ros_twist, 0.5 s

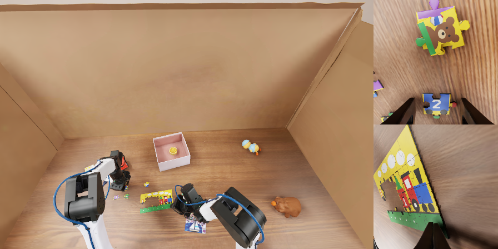R 259 32 14, 26 68 -68, -27 -63 -73, 1. L 373 294 13, -1 0 -100, 97 -26 -1, 40. Camera -47 -32 909, 70 -3 -72, -6 -100 -1

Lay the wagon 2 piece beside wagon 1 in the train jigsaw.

right_twist: {linear: {x: 0.000, y: 0.000, z: 0.000}, angular: {x: 0.00, y: 0.00, z: 0.00}}
right_gripper: {position: 0.003}
left_twist: {linear: {x: 0.001, y: -0.018, z: 0.052}, angular: {x: -0.01, y: -0.08, z: -0.15}}
left_gripper: {position: 0.027}
